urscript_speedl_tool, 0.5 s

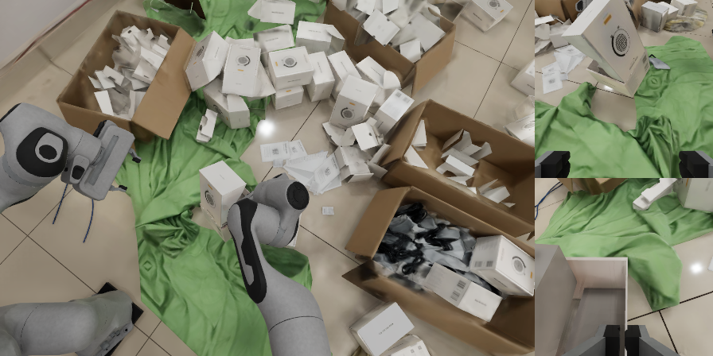R -47 914 261, -46 85 24, 75 23 62, 3. L -382 752 279, 55 82 -17, -28 -1 -96, 78. Camera 1092, 1 94 33, 100 -1 0

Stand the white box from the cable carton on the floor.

speedl(in_tool([0.019, 0.070, 0.076, -0.22, 0.30, 0.03]), a=5) # right
rq_move(251) # right
speedl(in_tool([0.000, 0.000, 0.000, 0.00, 0.00, 0.00]), a=5) # left
rq_move(1) # left
